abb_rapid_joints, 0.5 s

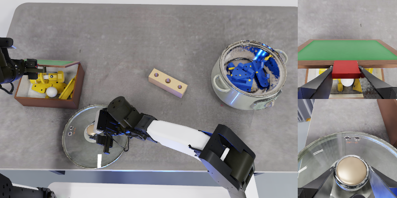R joints 57 118 77 1 -24 -19, 242 183 83, 3 80 -60, 100 -6 -3, 46. L joints 15 88 80 -43 11 13, 408 376 217, 62 -3 -78, -4 -100 0, 34. Camera 2 1 882, 41 0 -91, 1 -100 1
T_ROB_R: MoveAbsJ [57.2,117.9,76.6,1.3,-24.2,-18.9], vmax, fine, tool0;
T_ROB_R: g_MoveTo 45.8;
T_ROB_L: MoveAbsJ [15.2,88.0,80.2,-42.9,11.4,13.0], vmax, fine, tool0;
T_ROB_L: g_MoveTo 33.9;

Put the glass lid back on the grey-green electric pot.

T_ROB_R: MoveAbsJ [51.3,105.7,66.5,5.9,-26.4,-18.6], vmax, fine, tool0;
T_ROB_R: g_MoveTo 0.5;
T_ROB_L: MoveAbsJ [16.7,82.1,67.1,-37.6,12.1,14.9], vmax, fine, tool0;
T_ROB_L: g_MoveTo 30.2;
